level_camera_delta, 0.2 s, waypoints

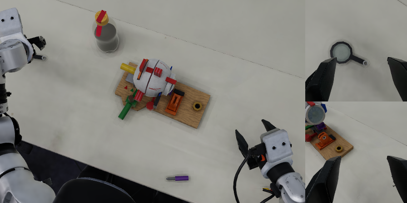R 212 800 151, -33 43 84, 93 1 37, 57. L -301 852 368, -10 84 54, 97 -5 25, 64. Camera 941, 0 97 26, 100 0 0

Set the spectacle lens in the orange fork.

R500500500500500500501 L482516498496494501501
